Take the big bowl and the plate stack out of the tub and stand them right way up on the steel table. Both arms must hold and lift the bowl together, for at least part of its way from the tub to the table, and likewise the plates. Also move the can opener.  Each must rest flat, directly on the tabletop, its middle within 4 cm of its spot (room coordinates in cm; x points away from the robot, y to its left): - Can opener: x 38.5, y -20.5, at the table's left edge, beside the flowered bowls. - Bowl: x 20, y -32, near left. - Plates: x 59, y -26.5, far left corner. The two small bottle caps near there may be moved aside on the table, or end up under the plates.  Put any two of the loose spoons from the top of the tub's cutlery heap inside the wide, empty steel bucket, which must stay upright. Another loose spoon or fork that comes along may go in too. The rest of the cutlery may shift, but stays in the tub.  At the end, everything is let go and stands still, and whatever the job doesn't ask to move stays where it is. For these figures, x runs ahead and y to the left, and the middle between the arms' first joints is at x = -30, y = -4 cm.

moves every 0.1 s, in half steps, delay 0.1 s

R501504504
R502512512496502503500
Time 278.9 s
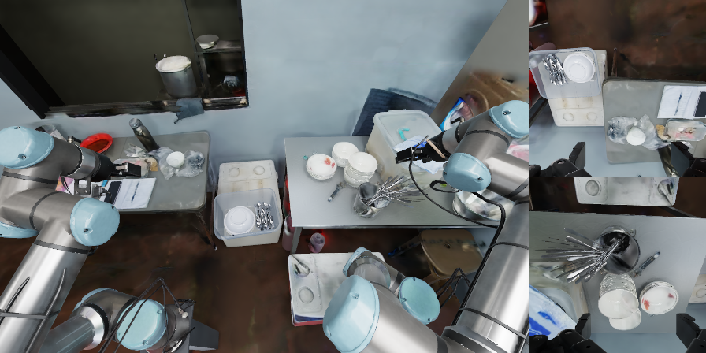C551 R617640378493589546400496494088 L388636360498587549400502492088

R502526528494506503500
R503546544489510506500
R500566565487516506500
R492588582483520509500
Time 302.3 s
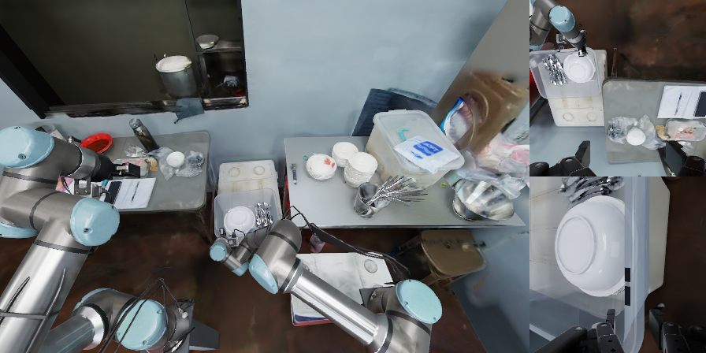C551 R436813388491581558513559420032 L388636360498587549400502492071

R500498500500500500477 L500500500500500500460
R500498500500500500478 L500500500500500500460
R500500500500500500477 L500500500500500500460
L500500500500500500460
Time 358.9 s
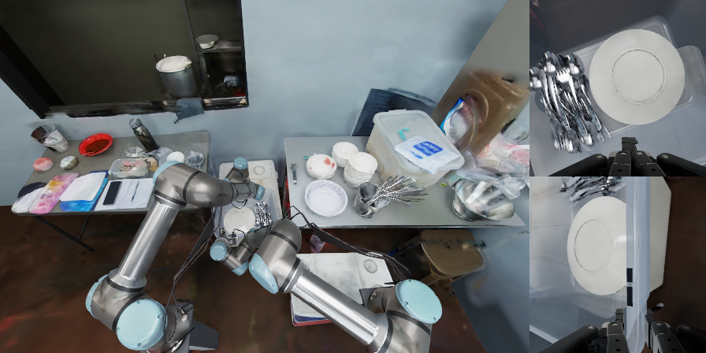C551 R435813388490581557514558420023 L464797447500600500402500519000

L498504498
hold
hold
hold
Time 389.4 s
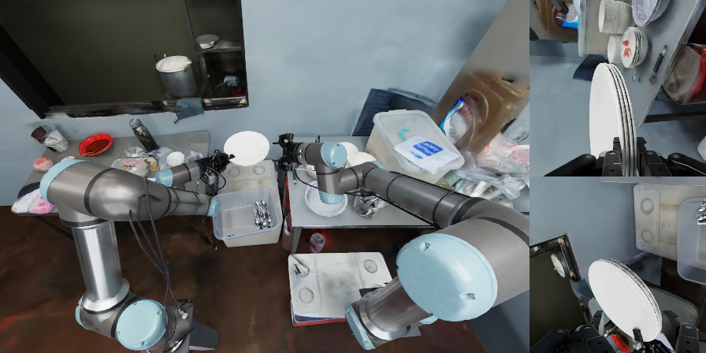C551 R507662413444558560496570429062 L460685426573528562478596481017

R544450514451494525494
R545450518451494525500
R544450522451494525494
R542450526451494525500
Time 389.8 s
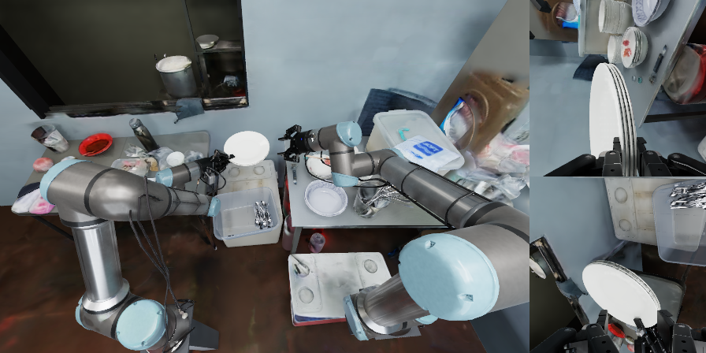C551 R512657415437563546491553415055 L460685426573528562478596481017

R541450530451494525495
R540450535451494525495
R538452537451494525494
R536452541451496525495
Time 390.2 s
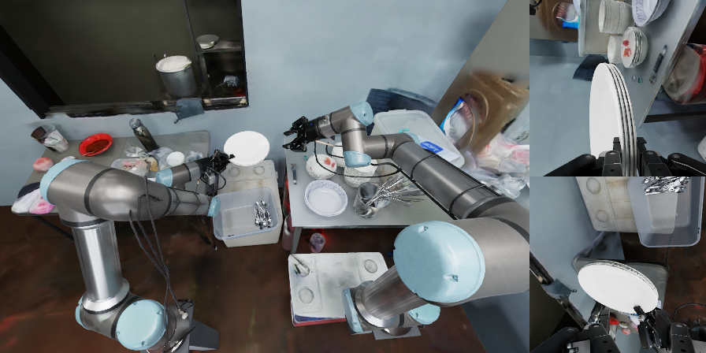C551 R517651418429564531489533406051 L460685426573528562478596481017

R534454541453496523495
R531458542453496523500
R526464537461496520500
R521470531466496517500
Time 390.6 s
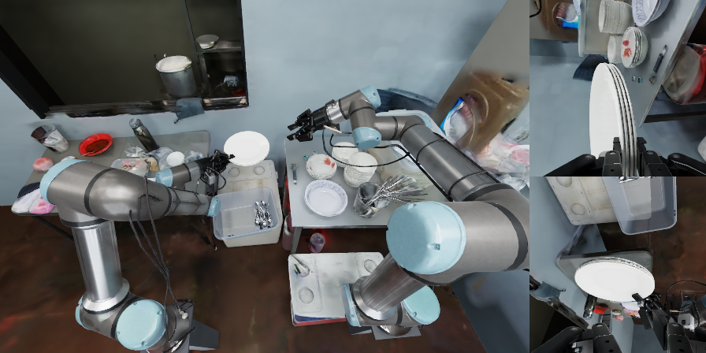C551 R521646423422561516489513401046 L460685426573528562478596481017

R515478522477498511500
R510484515485498508500
R505490507493500505500
R503494504
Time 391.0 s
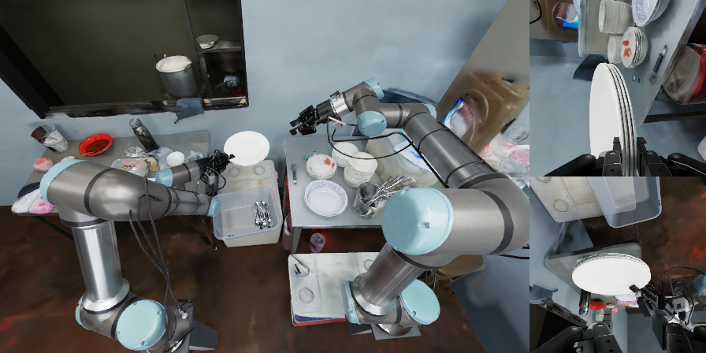C551 R523644426419558509490501401045 L460685426573528562478596481017

R502496502
hold
hold
hold
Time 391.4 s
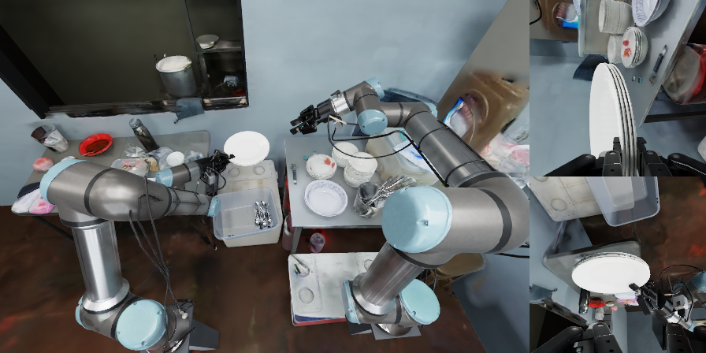C551 R523643427418557508490500401045 L460685426573528562478596481017

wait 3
L503502506
L513506520
L527512545500502500490
L545520574500504500490
L566530601498506500490
L584540627498508500490
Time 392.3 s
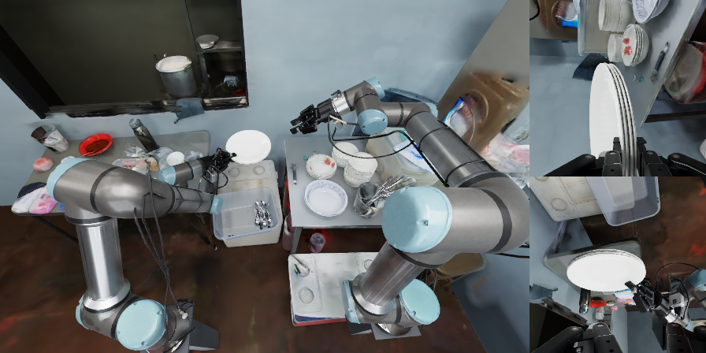C551 R523643427418557508490500401045 L463686431573528562478596482017

L603552646498510502490
L617562660498510502490
L633574670498510502490
L643584673498512502490
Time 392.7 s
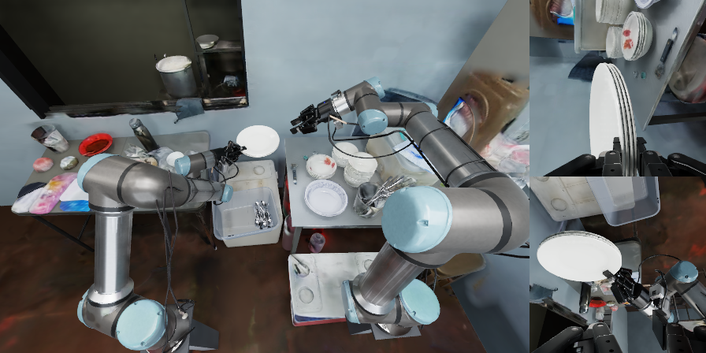C551 R523643427418557508490500401045 L474692448575529559477596482017

L651594670498512502490
L655602661498512502490
L658610648498512502490
L657614632498512502490
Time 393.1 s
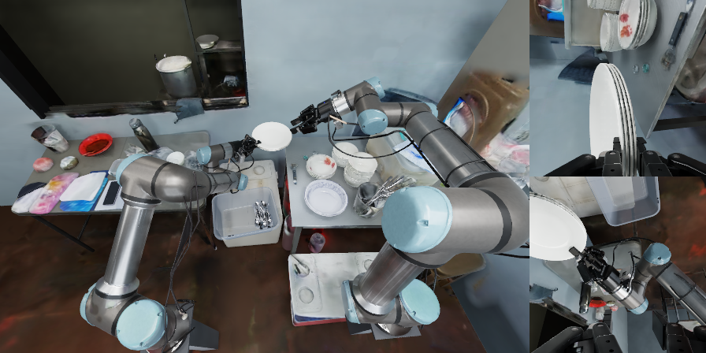C551 R523643427418557508490500401045 L491703469578530555476595482017

L653614617498512502490
L644612598498512502490
L633608579498512502490
L621602563498510502490
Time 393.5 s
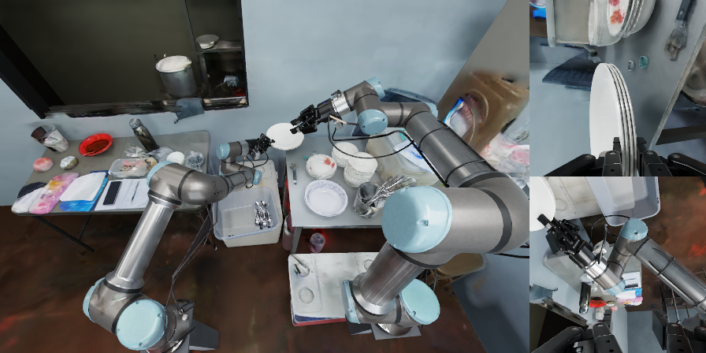C551 R523643427418557508490500401045 L510716484580531551474595483017

L606592547498510502490
L590580533498508502490
L572564522498506502490
L553546514
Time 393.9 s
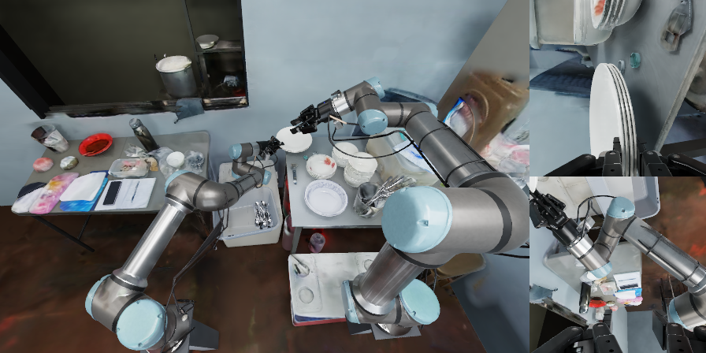C551 R523643427418557508490500401045 L523728490582532548472595484017

L533530507
L521518505
L510510502
L506504501
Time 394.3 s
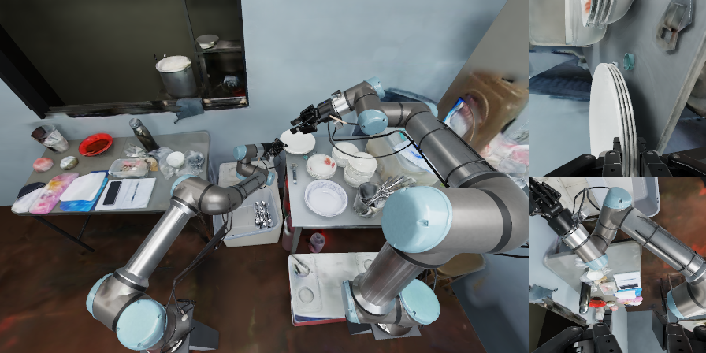C551 R523643427418557508490500401045 L527732492582533547472595483017

L504502499
hold
L502504500
L502506500
L500506500
L500506500
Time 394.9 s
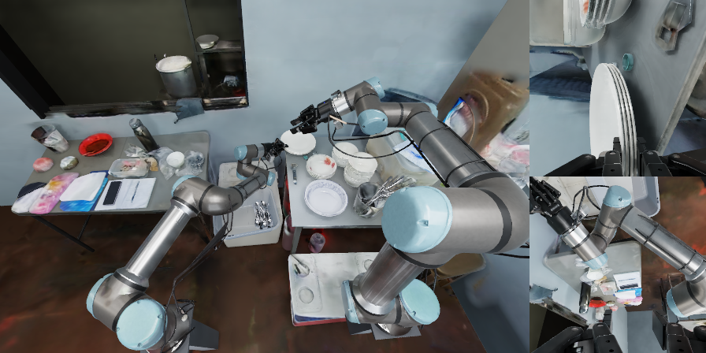C551 R523643427418557508490500401045 L528733492582533547472594483017

L500508500
L500508500
L500508500
L500508500
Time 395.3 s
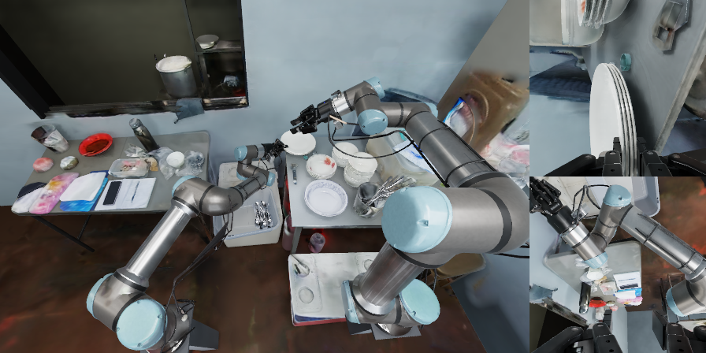C551 R523643427418557508490500401045 L528734492582533547472594483017

L500506500
L500504500
L498504500
L498504500
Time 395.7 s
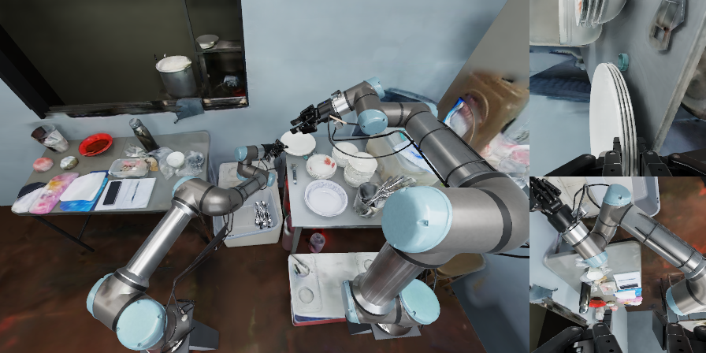C551 R523643427418557508490500401045 L528735492582533547471594483017

L498506500
L498506500
L498506500
L498506500
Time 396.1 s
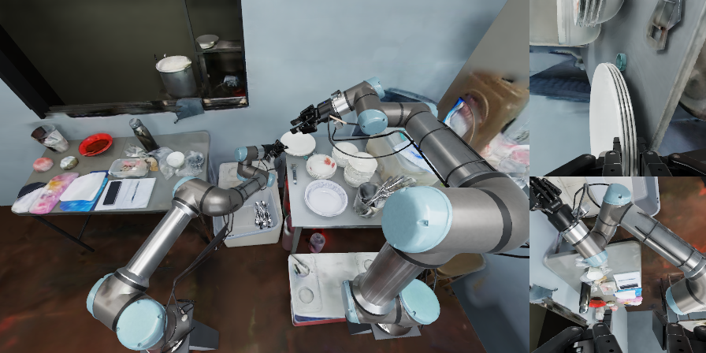C551 R523643427418557508490500401045 L528735492582533547471594483017

L498506500
L498506500
L498508500
L498508500
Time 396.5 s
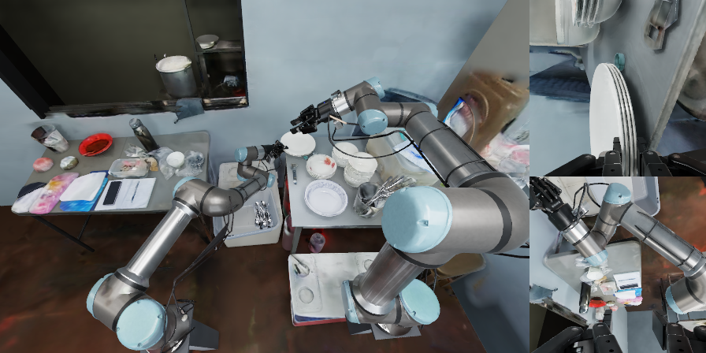C551 R523643427418557508490500401045 L528736492582533547472594484017

L498508500
L498510500
L498512500
L500500500
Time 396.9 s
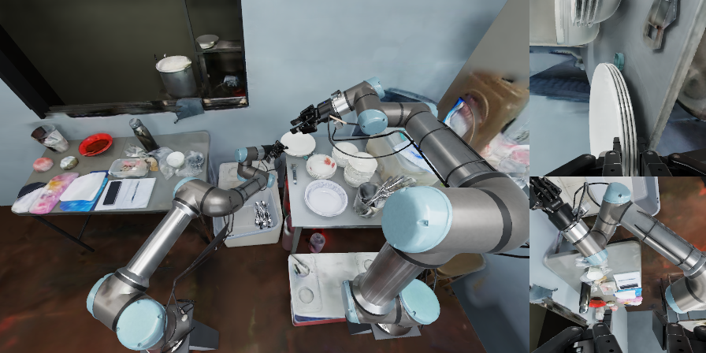C551 R523643427418557508490500401045 L528736492582532547472595484017

hold
hold
hold
L500496500500500500516
L500494500500500500516
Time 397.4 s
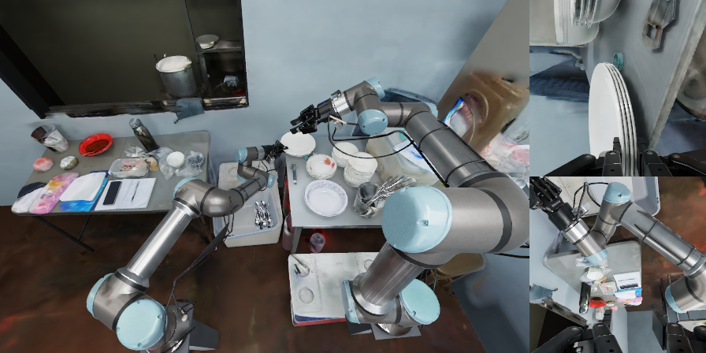C551 R523643427418557508490500401045 L528737492582533547472595484017

L491492495500500500516
L480492489500500500516
L471492484502500500516
L465494481
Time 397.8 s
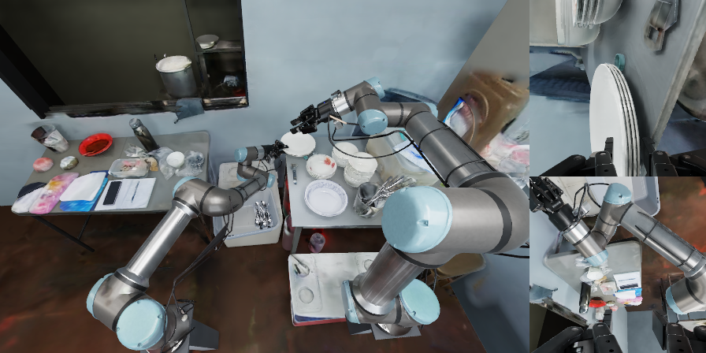C551 R523643427418557508490500401045 L528736491582533547472594484033

L459494480
L458492478
L456492476
L465494481
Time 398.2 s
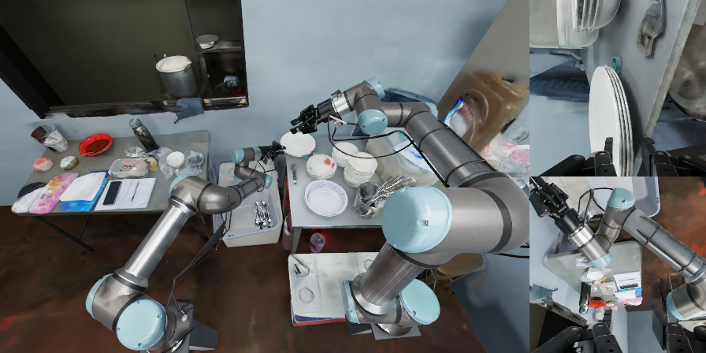C551 R523643427418557508490500401045 L524735489582533547472595484033

L463468479500500500493
L458440478500500500493
L454404475500500500481
L449374471500500500481
